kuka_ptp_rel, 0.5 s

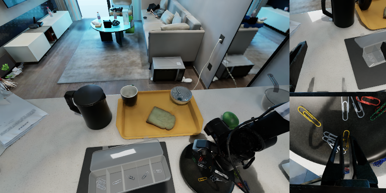R joints 20 121 -56 10 -7 -38, 296 -228 38, -2 -4 -100, 85 -53 0, 7. L joints 0 1 0 -4 -4 7, 148 322 285, 96 -8 -26, -10 -99 -8, 101. Camera 170 37 573, 68 -1 -74, 0 -100 0

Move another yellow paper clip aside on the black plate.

R: PTP_REL {A1 -1.11, A2 -0.07, A3 0.32, A4 -1.01, A5 -0.10, A6 -1.08}
R: GRIP(0.0)
